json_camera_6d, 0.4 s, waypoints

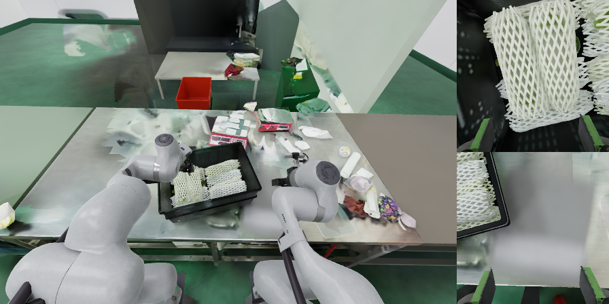R 257 144 832, -5 25 97, 100 -1 5, 88. L -253 120 979, -5 48 88, 99 -6 9, 88. Camera 1099, 2 -67 -74
{"right": {"position": [0.257, 0.144, 0.832], "rotation": [-0.023, -0.968, 0.248, 0.999, -0.010, 0.050], "gripper": 0.088}, "left": {"position": [-0.253, 0.120, 0.979], "rotation": [-0.095, -0.875, 0.475, 0.994, -0.061, 0.086], "gripper": 0.088}}

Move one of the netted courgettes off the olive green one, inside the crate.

{"right": {"position": [0.257, 0.144, 0.832], "rotation": [-0.023, -0.968, 0.248, 0.999, -0.010, 0.050], "gripper": 0.088}, "left": {"position": [-0.213, 0.099, 1.053], "rotation": [-0.137, -0.815, 0.564, 0.990, -0.092, 0.109], "gripper": 0.088}}
